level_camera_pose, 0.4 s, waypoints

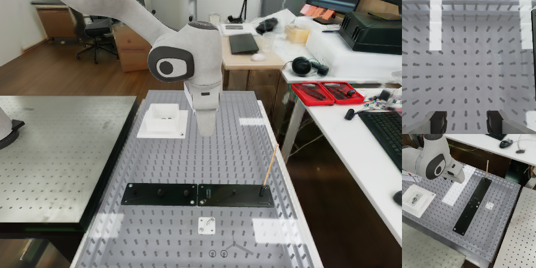R 21 408 532, 6 100 -3, -3 -3 -100, 37. Camera 504, 0 63 77, 100 0 0
R505602383506600497497497400037

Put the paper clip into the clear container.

R503601340508600500499500400038
